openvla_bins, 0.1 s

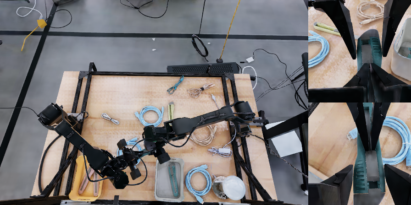R -26 229 895, -52 57 64, -46 -82 36, 35. L -60 241 883, 75 -17 64, 47 82 -32, 0. Camera 1033, 0 -41 -91

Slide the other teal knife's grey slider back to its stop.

128 128 128 128 128 128 0 130 127 129 128 128 128 0
